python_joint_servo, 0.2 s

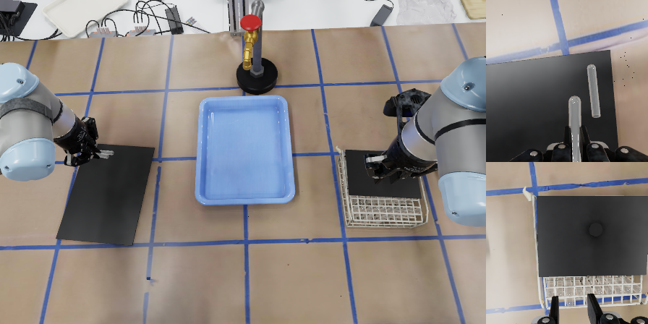R joints 81 -100 123 -114 -90 -6, 408 -300 186, 0 0 -100, -6 -100 0, 30. L joints -74 -104 -116 -47 89 -62, 538 387 82, 5 0 -100, 98 -22 5, 11. Camera 176 -17 806, 41 2 -91, -2 -100 -3
right.servo_j([1.421, -1.747, 2.138, -1.983, -1.574, -0.096])
right.gripper.move(0.030)
left.servo_j([-1.294, -1.820, -2.017, -0.815, 1.561, -1.076])
left.gripper.move(0.011)

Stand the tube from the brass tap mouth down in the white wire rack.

right.servo_j([1.546, -1.576, 1.817, -1.833, -1.577, 0.000])
left.servo_j([-1.422, -1.701, -2.110, -0.601, 1.533, -0.998])
left.gripper.move(0.000)
